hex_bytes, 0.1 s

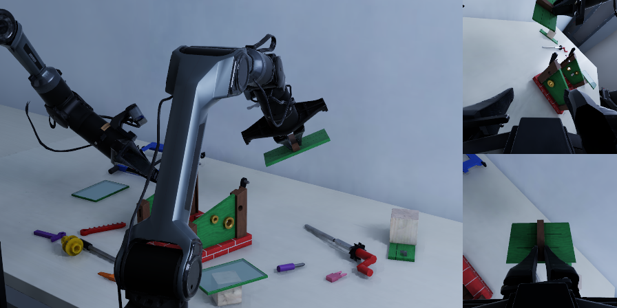R 119 411 1365, 31 74 60, 92 -39 2, 14. L -161 487 1395, 79 53 -30, -3 -45 -89, 99. Camera 577, 0 31 95, 100 0 0

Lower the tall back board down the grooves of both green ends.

85C7A57407E37E260DFFF7FF8078038058077FF000
